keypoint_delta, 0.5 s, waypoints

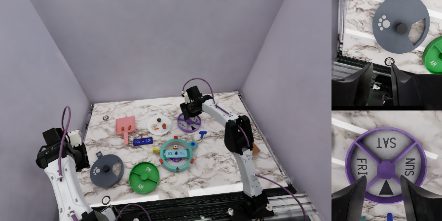R 134 810 644, -23 85 47, 89 -1 45, 56. L -369 678 272, -16 91 39, 93 0 37, 29. Camera 882, -2 76 65, 100 2 0

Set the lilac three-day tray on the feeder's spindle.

R503534501495499497503501501 L500500500504500502496500499
